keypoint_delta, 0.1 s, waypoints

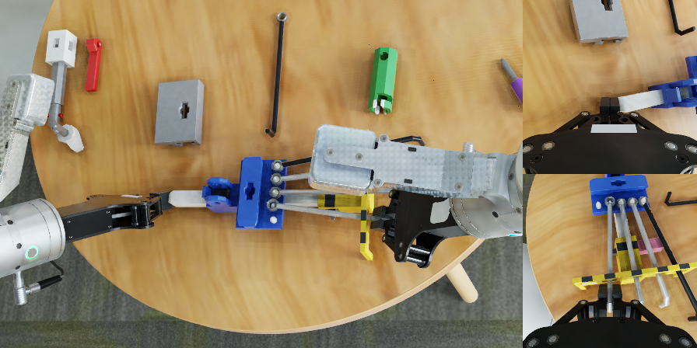R -88 679 173, -62 77 13, 20 -1 98, 4. L -323 699 215, 44 81 38, 90 -37 -25, 0. Camera 715, -28 91 31, 96 29 0

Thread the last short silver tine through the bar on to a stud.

R502500500499498505497498496 L500500500501500500501500500
